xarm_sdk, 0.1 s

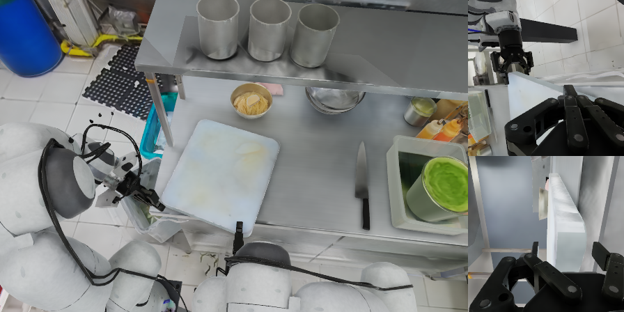R 272 32 15, 100 2 2, 2 -1 -100, 76. L 287 300 84, -27 -70 -66, 16 65 -75, 0. Camera -33 46 1083, 48 3 -88, 10 -99 2
right.set_servo_cartesian([272.0, 31.9, 15.2, -89.1, -0.7, -88.8])
right.set_gripper_position(726)
left.set_servo_cartesian([287.4, 299.8, 84.2, -131.7, -3.5, 162.1])
left.set_gripper_position(0)

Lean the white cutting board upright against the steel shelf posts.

right.set_servo_cartesian([273.6, 25.6, 18.6, -89.9, -0.4, -88.9])
right.set_gripper_position(732)
left.set_servo_cartesian([286.0, 299.3, 83.8, -131.7, -3.6, 161.9])
left.set_gripper_position(3)
